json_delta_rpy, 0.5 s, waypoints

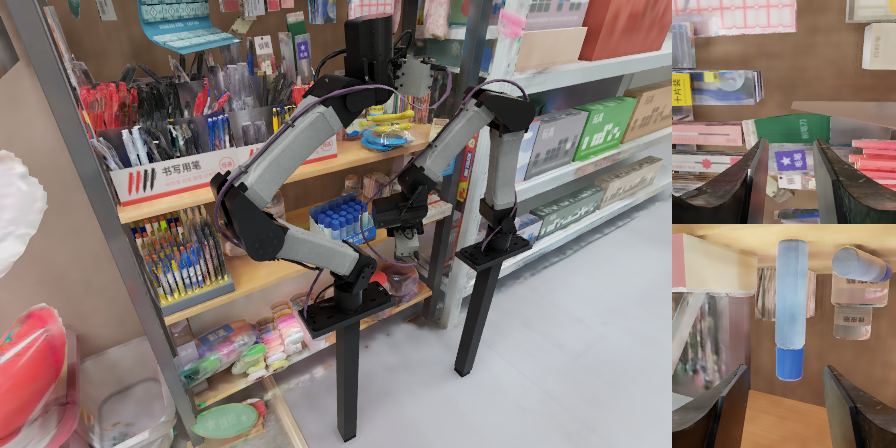R 215 -52 86, 71 -29 -64, 37 93 -2, 47. L 169 109 501, 83 -55 7, 10 2 -99, 28. Camera -519 521 604, 76 -39 -53, -46 -89 -1

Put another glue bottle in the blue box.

{"right": {"position": {"x": 31.1, "y": -9.8, "z": 8.2}, "rotation": {"roll": 1.4, "pitch": -1.5, "yaw": 0.5}, "grip": 0.55}, "left": {"position": {"x": 0.1, "y": 0.3, "z": -0.2}, "grip": 0.31}}
